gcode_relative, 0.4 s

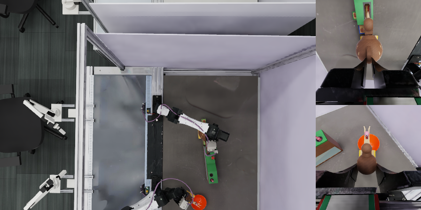R 213 -319 127, 79 -41 -46, -48 -88 -3, 54. L 360 135 186, 3 -37 -93, -100 -8 0, 13. Camera 56 289 2009, -3 2 -100, 100 1 -3

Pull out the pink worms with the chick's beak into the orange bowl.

T1 G91 G1 X-4.7 Y-1.3 Z-1.7 A2.0 B4.6 C0.1 S12.7
T2 G91 G1 X0.0 Y0.0 Z0.0 A0.0 B0.0 C0.0 S0.0
